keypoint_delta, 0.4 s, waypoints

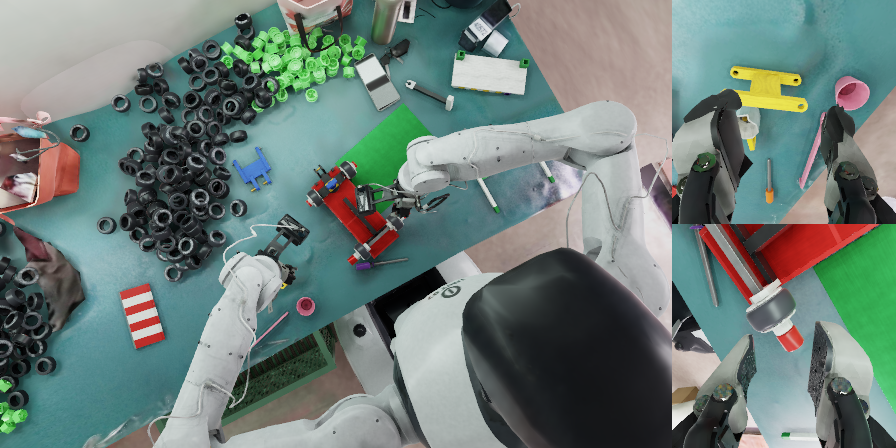R 146 1119 92, -18 94 -28, -13 26 96, 35. L -132 1063 -50, 13 99 10, 81 -4 -59, 49. Camera 1265, 0 100 4, 100 0 0

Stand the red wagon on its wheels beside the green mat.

R449496490508508510553507516 L428443530474507478460501472
